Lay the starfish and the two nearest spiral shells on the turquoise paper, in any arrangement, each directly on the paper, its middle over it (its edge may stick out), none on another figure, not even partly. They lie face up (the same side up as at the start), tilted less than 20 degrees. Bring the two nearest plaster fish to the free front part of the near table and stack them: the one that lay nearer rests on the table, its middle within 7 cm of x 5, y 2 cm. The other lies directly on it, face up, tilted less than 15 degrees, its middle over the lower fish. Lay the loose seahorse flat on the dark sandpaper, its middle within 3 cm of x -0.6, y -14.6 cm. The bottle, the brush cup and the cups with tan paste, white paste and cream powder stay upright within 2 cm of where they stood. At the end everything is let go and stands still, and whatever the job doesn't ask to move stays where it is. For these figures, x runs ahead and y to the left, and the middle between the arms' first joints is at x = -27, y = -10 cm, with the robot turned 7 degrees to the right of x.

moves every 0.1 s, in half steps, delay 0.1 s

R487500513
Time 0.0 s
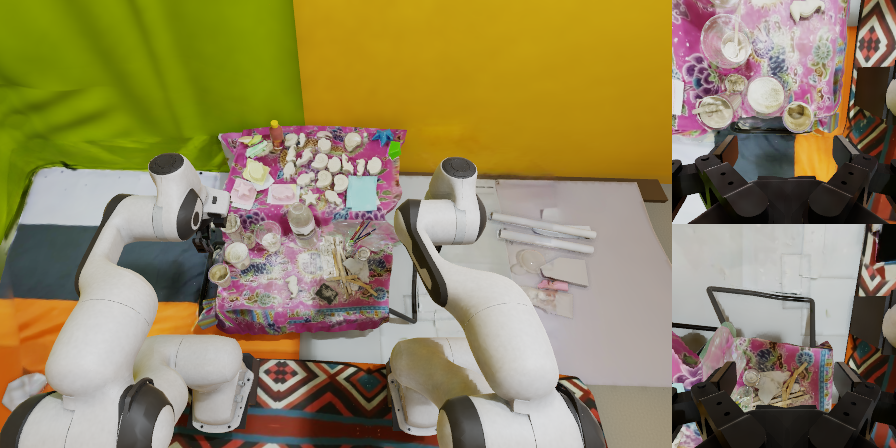C561 R564733366501600499500499400085e563648250 L414732370499600501499501400085e413648251

R473502527
R447504552500500498500
R435506565502502498500
R418502580
R412500586502502498500
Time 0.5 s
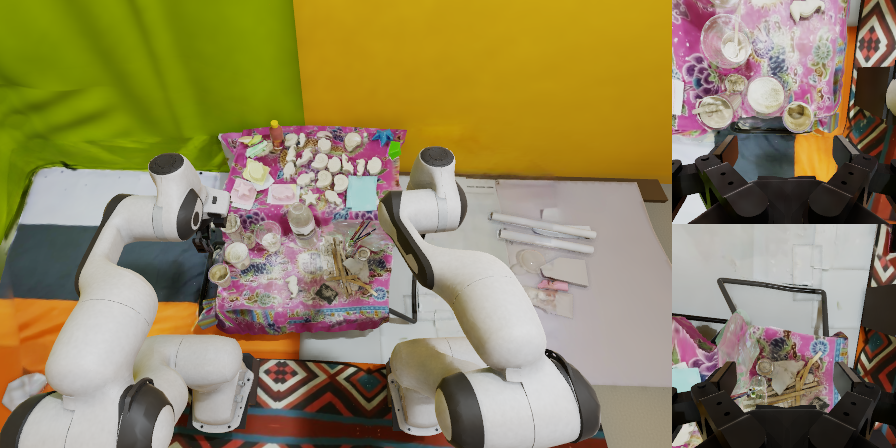C561 R551734378502600501500501400085e562644262 L414732370499600501499501400085e413648251

R409500592502502496500
R409502592504502496500
R414502588504502494500
R412502590504502494500
R410502590504502494500
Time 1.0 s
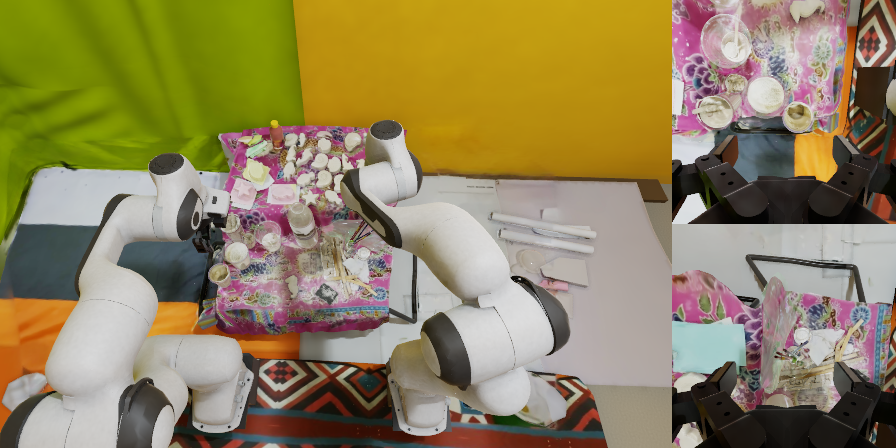C561 R527734401506600505499505400085e558642287 L414732370499600501499501400085e413648251

R413504592504502496500
R416504590504502496500
R412506590502502494500
R411508592502502494500
R411510592502502496500
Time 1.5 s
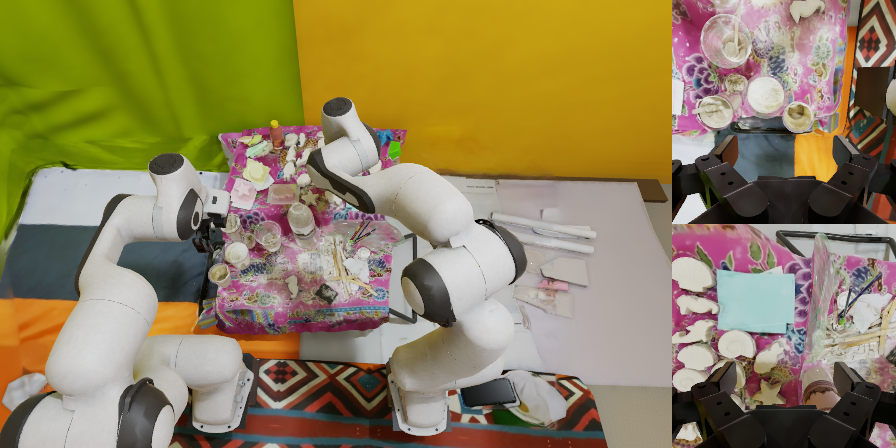C561 R504736424509599509498509400085e553648313 L414732370499600501499501400085e413648251

R426516582502502496500
R434520573
R458524550502500496500
R476526535
R495516514
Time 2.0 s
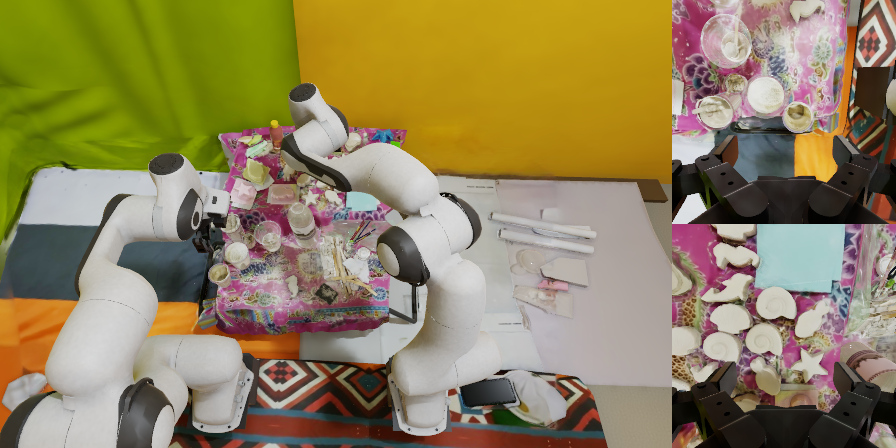C561 R490741439511599510498510401085e546659332 L414732370499600501499501400085e413648251

R498504506
hold
hold
hold
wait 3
R516512503500500500485
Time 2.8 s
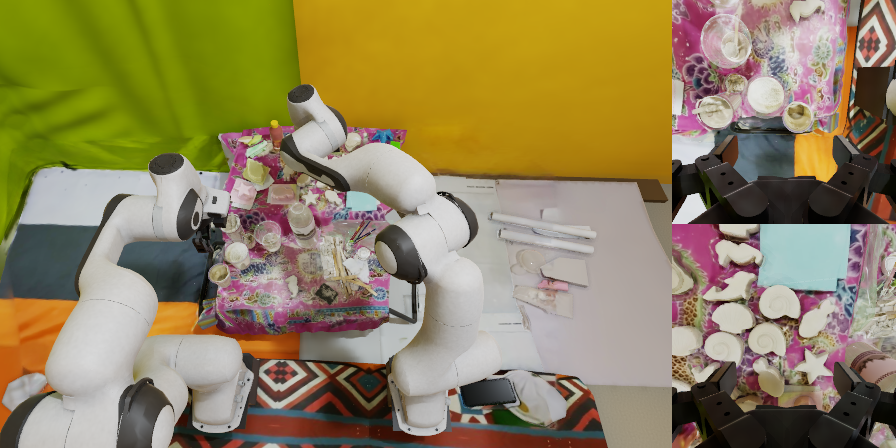C561 R489742440511599510498511401085e546660333 L414732370499600501499501400085e413648251

R530522505500500500485
R553546513500498502489
R563560515
R567584515500496502500
R559596515
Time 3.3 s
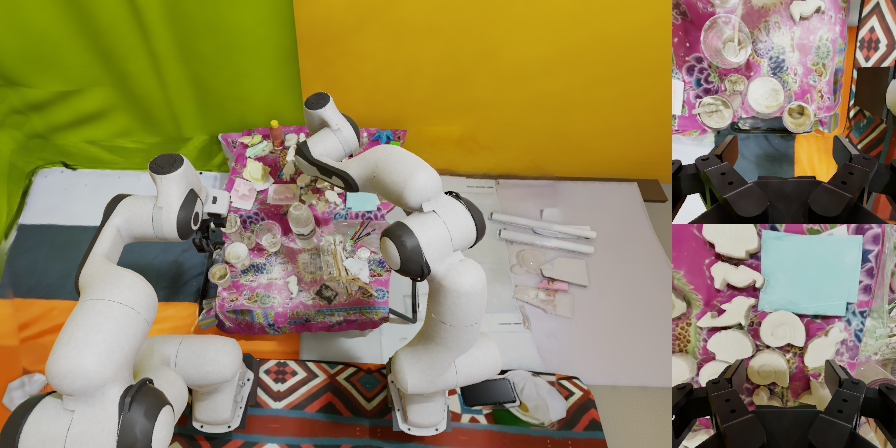C561 R503754443512599510499510401070e548661334 L414732370499600501499501400085e413648251

R535592514
R517578513
R504550508
R502538506
R502526506
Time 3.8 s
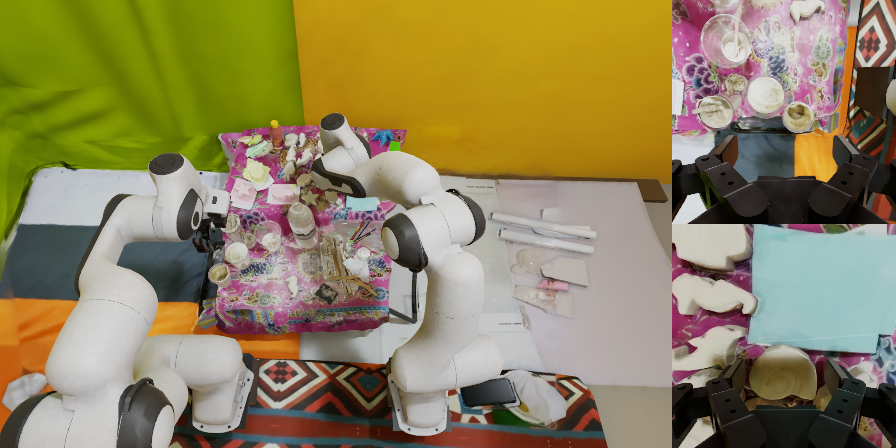C561 R508772445511599510499510401070e550664339 L414732370499600501499501400085e413648251

R500520504
R500508504
hold
hold
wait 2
R500500502500500500460
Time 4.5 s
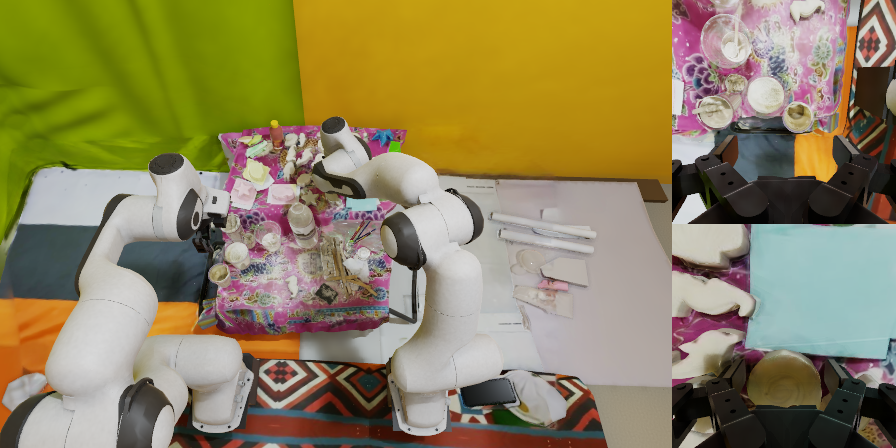C561 R509775445511599510499510401070e550666340 L414732370499600501499501400085e413648251

R500500500500500498460
R500500500500500498460
R500502500500500500460
R500502500500500500460
R500502500500500500460
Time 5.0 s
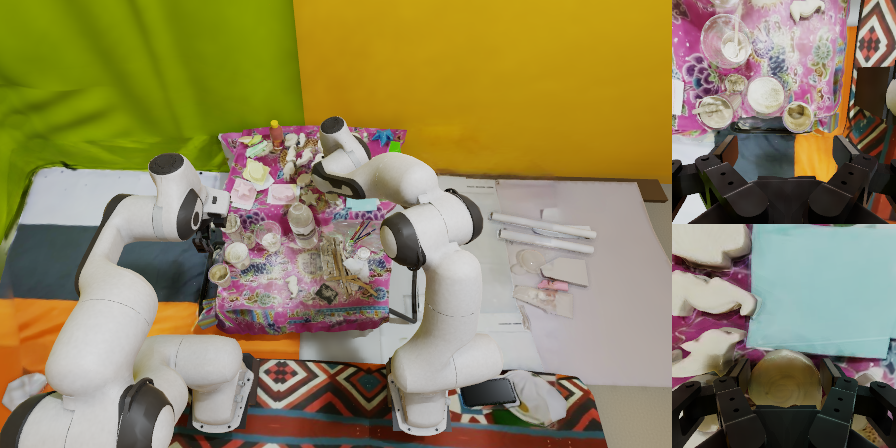C561 R509775445512599510499511401061e550665339 L414732370499600501499501400085e413648251

R498482498
R494460496
R501436486500510500490
R507426476500518502490
R538446454504530504490
R565468435506540504490
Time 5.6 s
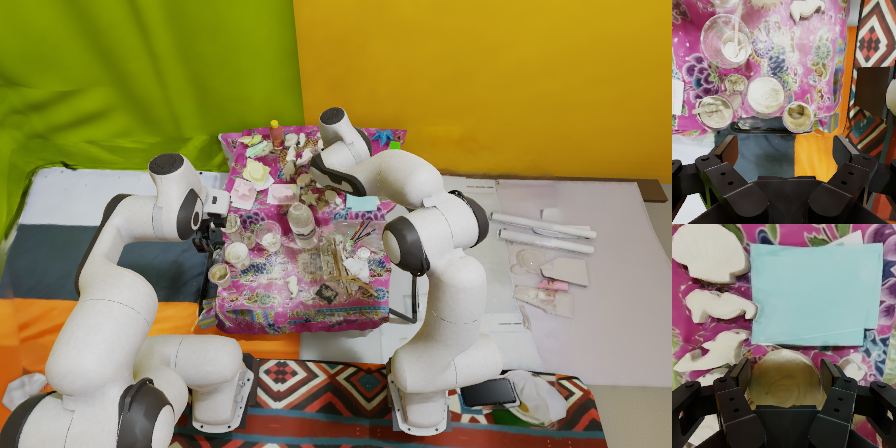C561 R511762442512599510486512402061e551659332 L414732370499600501499501400085e413648251

R590488416506550506490
R592494412508558508490
R576512428508546506490
R561528443506532502490
R529544473504520502490
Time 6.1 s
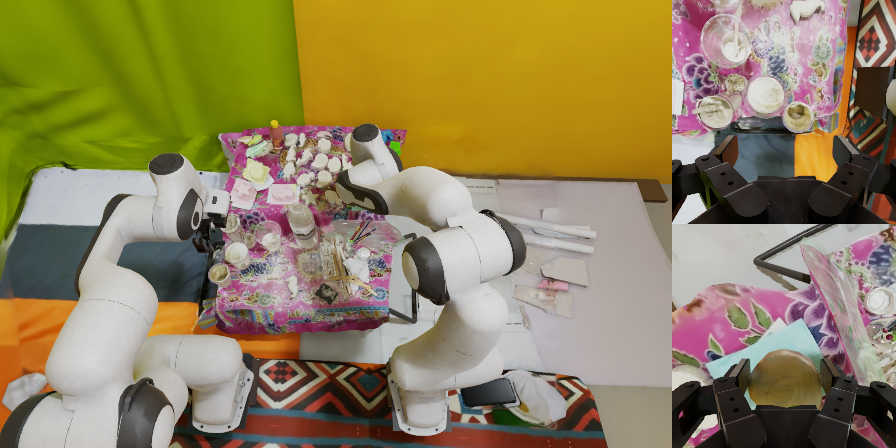C561 R532764423512599510446515417061e557649318 L414732370499600501499501400085e413648251

R516548493502512502490
R506538504
R504530504
R502512504
R500508502
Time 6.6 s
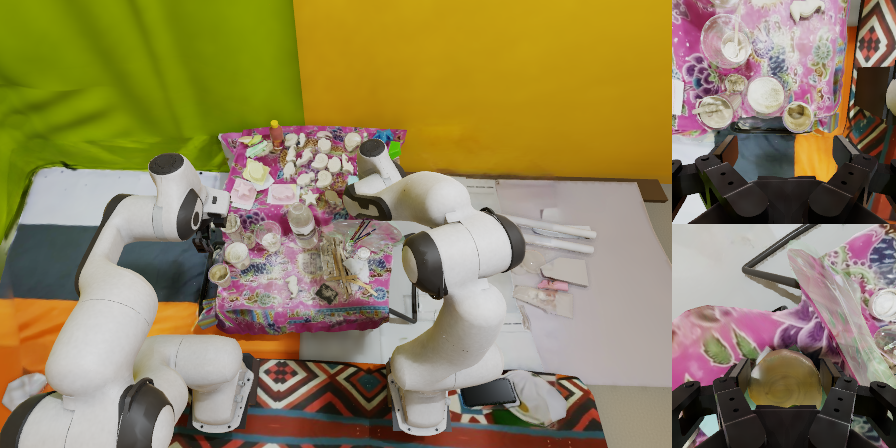C561 R534773422511599510441514420061e557650320 L414732370499600501499501400085e413648251

hold
hold
hold
hold
R500498502500500500514
R500498500500500500511
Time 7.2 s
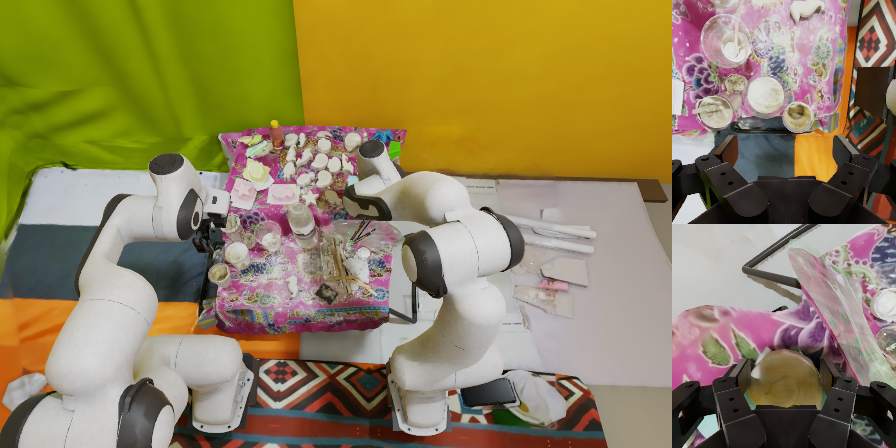C561 R534773422511599510441515420061e557650320 L414732370499600501499501400085e413648251

R500498500500500500511
hold
hold
hold
R498480498
R496462496
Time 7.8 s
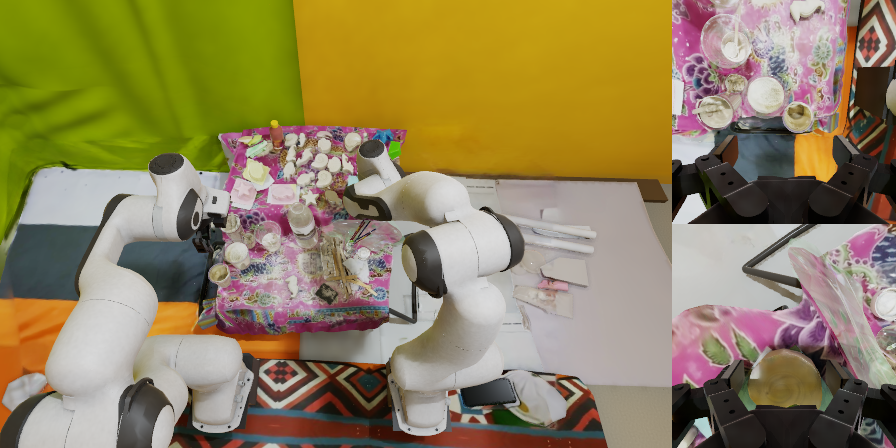C561 R534773423511599510441515420072e557649319 L414732370499600501499501400085e413648251

R484444493498486500500
R472442493496472500500
R440460501494454500500
R416474508492442500500
R395488513490430500500
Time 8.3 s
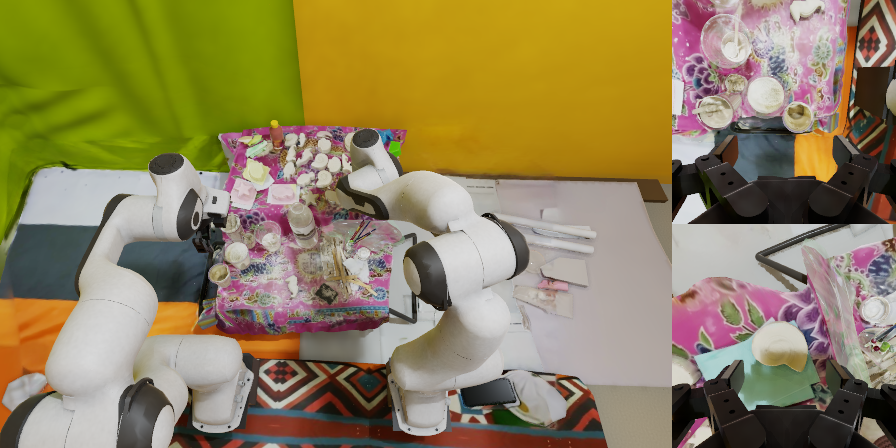C561 R523761423509599511470514406072e556648316 L414732370499600501499501400085e413648251

R399492517490420500500
R405492519492418500500
R405494517494420500500
R399494515494420498500
R395494517496420498500
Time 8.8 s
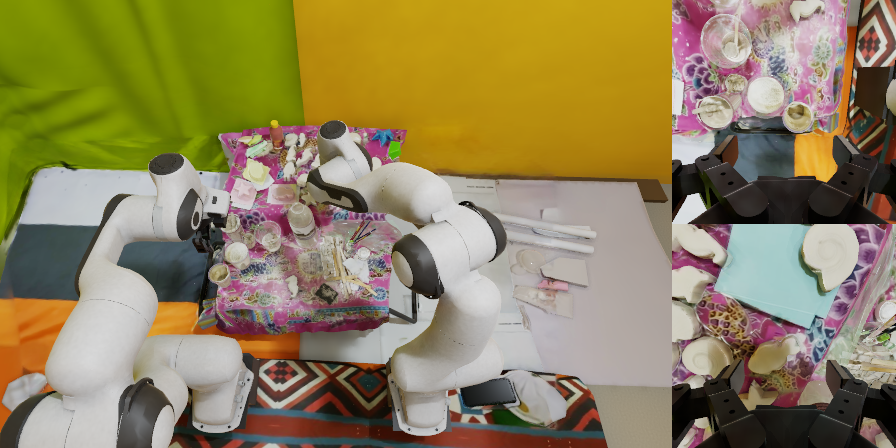C561 R497759427503599510544508411072e551653324 L414732370499600501499501400085e413648251

R409504518496438500500
R427516516498456500500
R463530512498474498500
R480538507500484500500
R498522504500492500500
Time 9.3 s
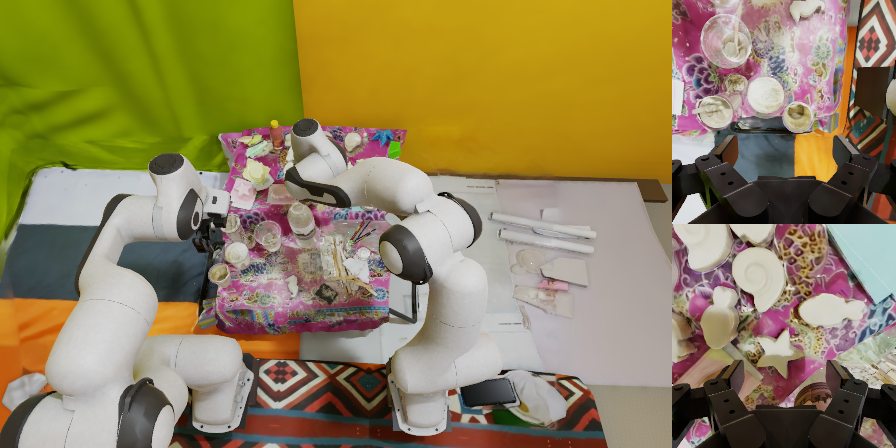C561 R481763430500600509573506432072e547659332 L414732370499600501499501400085e413648251

R500506504
R500494500
hold
hold
hold
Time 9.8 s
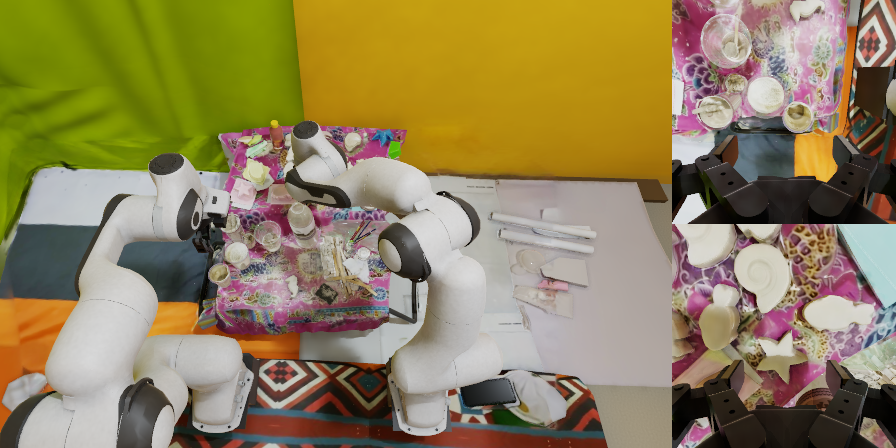C561 R481765430500600509575506434072e546661334 L414732370499600501499501400085e413648251

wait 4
R500516502
R498532504
R496550506
R496556510
R498544508
R500532508
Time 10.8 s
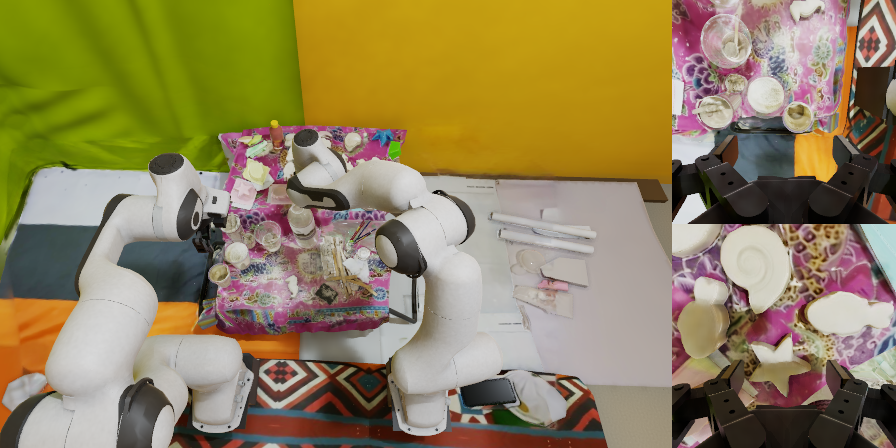C561 R481775430500600509575506434072e546664337 L414732370499600501499501400085e413648251

R500520506
R498516504
R498510504
R498504504
R500500504
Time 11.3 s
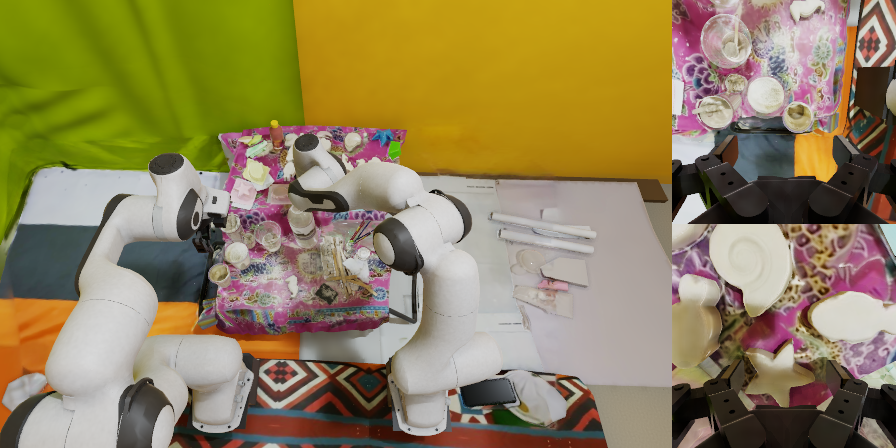C561 R481778431500600509575506434072e545666339 L414732370499600501499501400085e413648251

hold
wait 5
R500500500500502500460
R500500500500502500460
R500500500500500500460
R500500500500500500460
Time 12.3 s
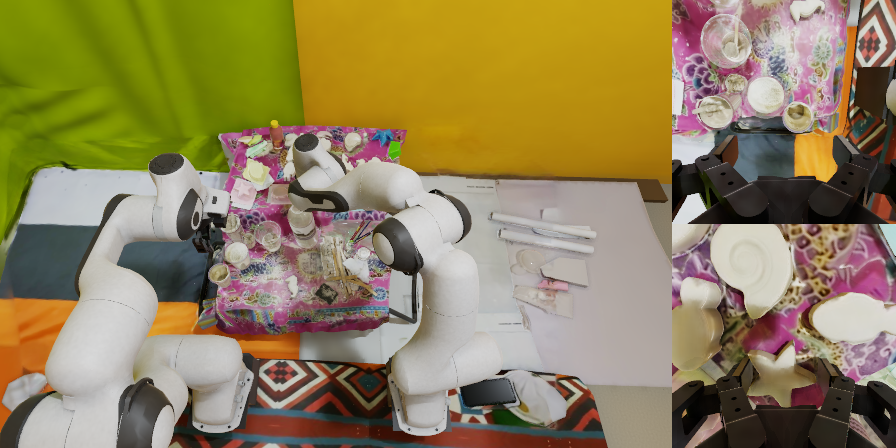C561 R481778431500600509574507433051e545666339 L414732370499600501499501400085e413648251

R500500500500500500460
R500500500500500500460
R500482498500500500460
R500464496
R508442492500518500490
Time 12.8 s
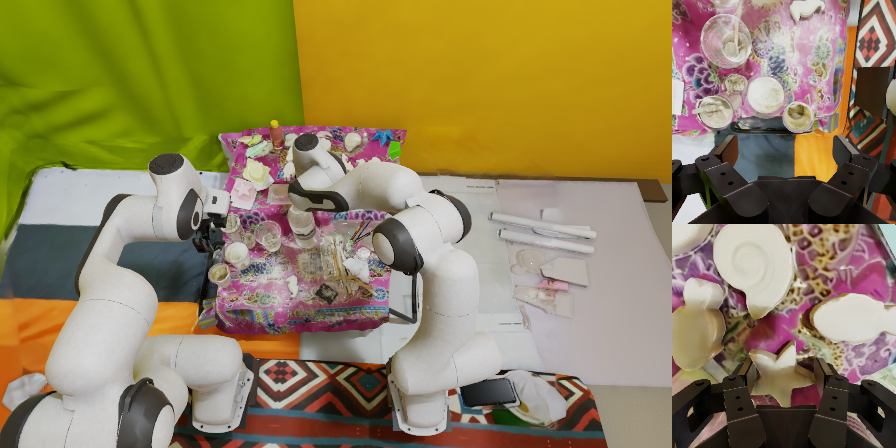C561 R481776432500599510574507433051e545664337 L414732370499600501499501400085e413648251

R515436487498536502490
R541454484500558502490
R561472483502572502490
R571488483504578500490
R563490485504580502490
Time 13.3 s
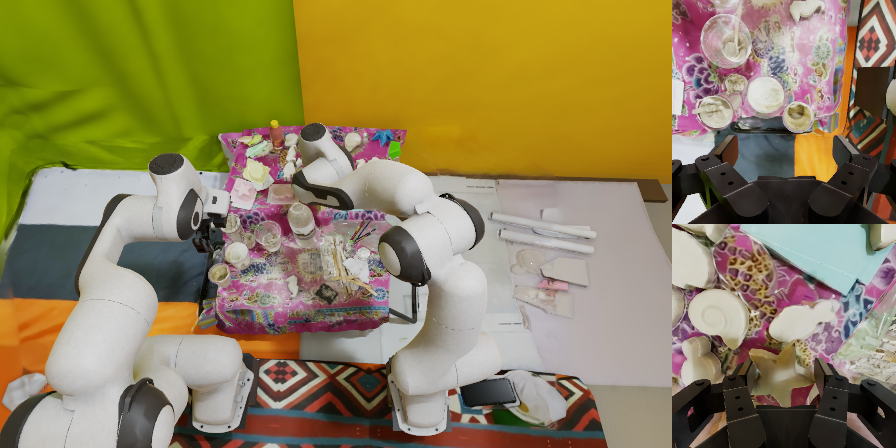C561 R490765429503599510535508407051e547658330 L414732370499600501499501400085e413648251

R559494483504580502490
R563494485506580502490
R567494485508578502490
R567494483508578502490
R557508485506564502490
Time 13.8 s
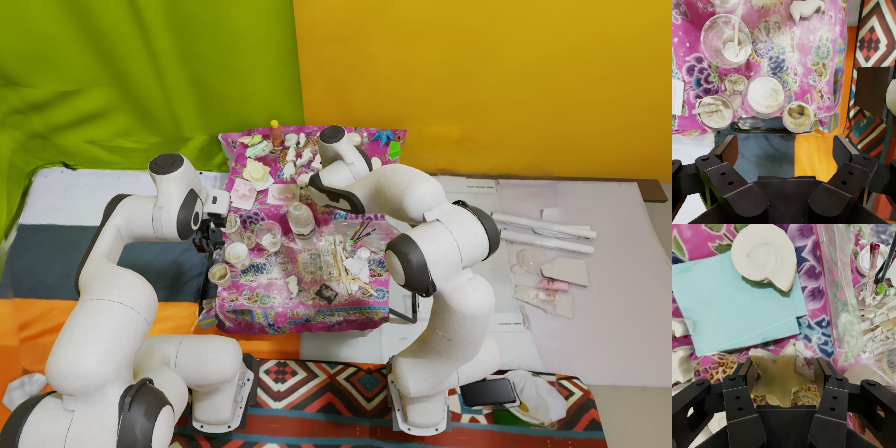C561 R508764426509599510461513409051e549653323 L414732370499600501499501400085e413648251

R547520490506550502490
R522538499506530502490
R510544502504516500490
R500538504502508500490
R502526504
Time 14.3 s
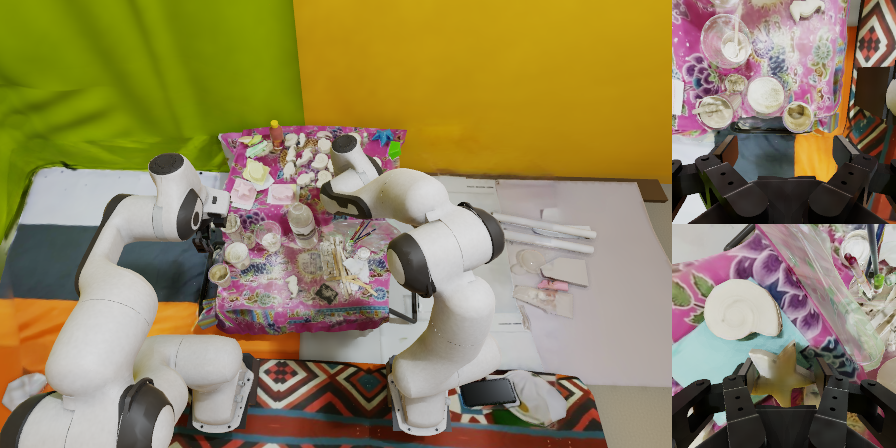C561 R516773425511599510433515427051e550652323 L414732370499600501499501400085e413648251

R502510504
R502508502
R500506502
hold
hold
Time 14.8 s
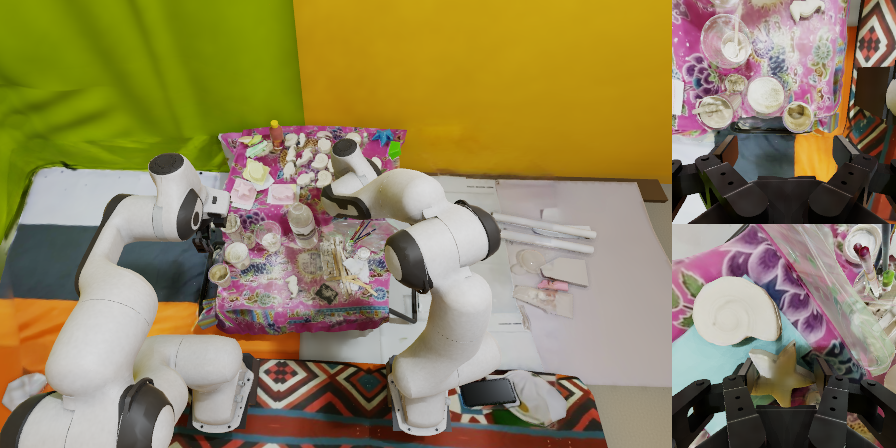C561 R516775425511599510433515427051e550654325 L414732370499600501499501400085e413648251

hold
R500498500500500500514
R500498500500500500511
R500498500500500500511
R500498498500500500505
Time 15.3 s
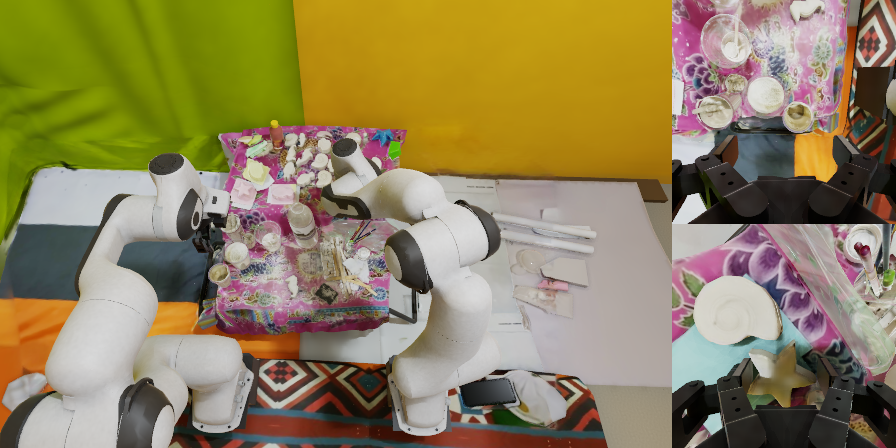C561 R516775426511599511433515427062e550653325 L414732370499600501499501400085e413648251

hold
hold
R498482498 L512512497500506500461
R496466496 L524524495500510500461
R500446494 L549548488500522500464
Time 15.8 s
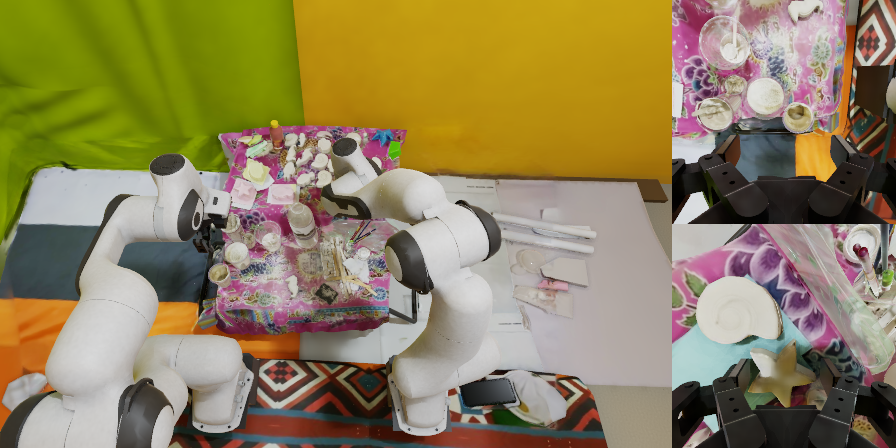C561 R516772425512599511433516428062e551652323 L416734369499600501495501400072e412648252

R506440492498500502500 L561558487500532500473
R538444494494500506500 L575574484500546500482
R566448497494500508500 L581580484500558500491
R598454501492500508500 L587586482498566498500
R604458499492498508500 L587584482498570498500
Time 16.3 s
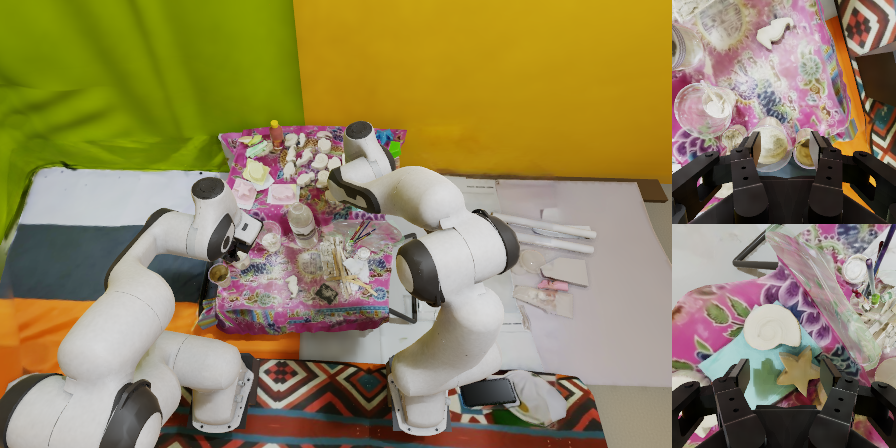C561 R526758425509599508432512427062e554648316 L433751365499600501455500411045e409647256

R604464499492498510500 L585582484498570498500
R606464501493500512500 L585584482500570500500
R598470501494500510500 L583588484500566500500
R586470500494498508500 L581590484500562498500
R560478501496498504500 L565586489498548498500
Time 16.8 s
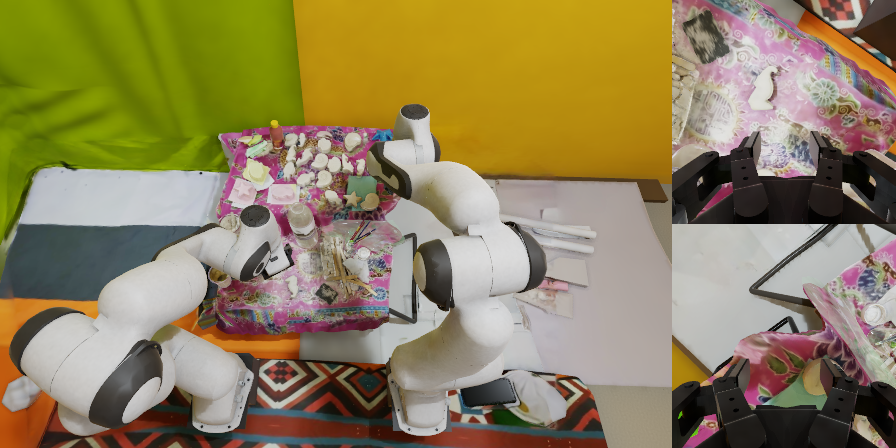C561 R556748425501600501432502427062e561646311 L457775360499600500408499461045e411642277

R544482500 L553578491498536498500
R518492501 L528558497500522500500
R504498500 L516546501500510500500
L502522502
L500508502
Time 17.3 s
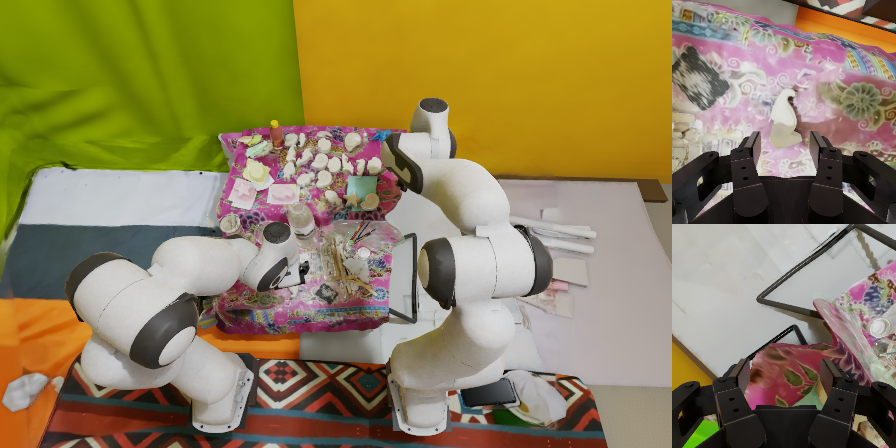C561 R562746425501600501432501427062e563645311 L464789358500600500402500479045e420641294

hold
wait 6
L502514496
L502530492
L504550494
L504558498
